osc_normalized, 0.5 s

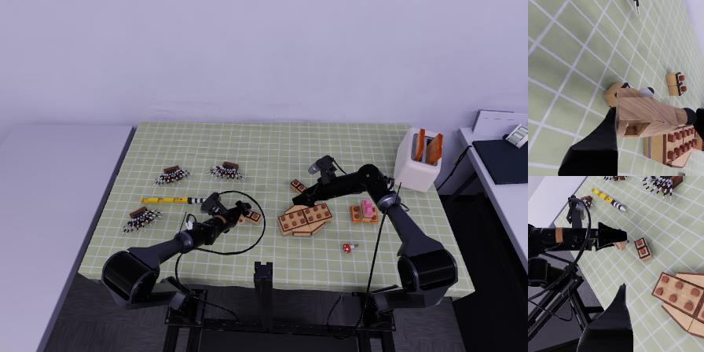R 277 -73 232, 14 73 -66, 68 -56 -47, 81. L 282 140 99, 64 -38 -67, 30 -68 67, 78. Camera -195 18 1016, 57 4 -82, 3 -100 -2

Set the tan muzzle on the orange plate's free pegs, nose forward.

[-0.286, 0.127, 0.291, 0.376, 0.003, -0.001, -0.63, 0.072, -0.105, 0.200, 0.231, -0.412, -0.321, 0.26]
